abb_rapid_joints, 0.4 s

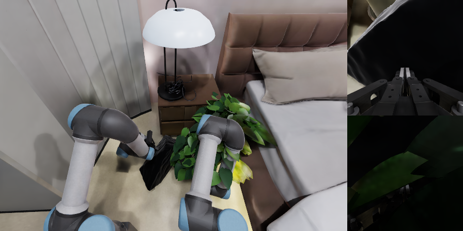R joints -198 -13 130 -232 -32 -56, 468 -44 81, 48 73 -48, 81 -59 -9, 1. L joints -197 -40 114 -177 -124 71, 546 75 126, 0 -59 -81, -100 3 -2, 1. Camera -105 -23 1187, 68 -3 -73, -4 -100 0
T_ROB_R: MoveAbsJ [-198.5,-12.9,130.4,-232.1,-32.2,-55.7], vmax, fine, tool0;
T_ROB_R: g_MoveTo 1.2;
T_ROB_L: MoveAbsJ [-197.4,-39.6,114.2,-176.7,-124.2,70.9], vmax, fine, tool0;
T_ROB_L: g_MoveTo 1.3;

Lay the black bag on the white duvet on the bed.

T_ROB_R: MoveAbsJ [-197.6,-12.2,130.5,-233.8,-31.9,-54.7], vmax, fine, tool0;
T_ROB_R: g_MoveTo 0.4;
T_ROB_L: MoveAbsJ [-197.3,-39.8,115.1,-176.2,-124.7,71.6], vmax, fine, tool0;
T_ROB_L: g_MoveTo 0.2;
